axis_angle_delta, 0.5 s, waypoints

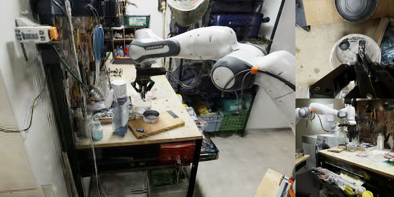R 766 -32 109, 0 1 -100, 41 91 1, 11. Camera 74 631 564, 63 -64 -44, -71 -70 1

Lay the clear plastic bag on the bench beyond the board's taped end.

position: -0.1 -0.4 0.8; rotation: -0.75 0.50 -0.43 1.1; gripper: 0.0
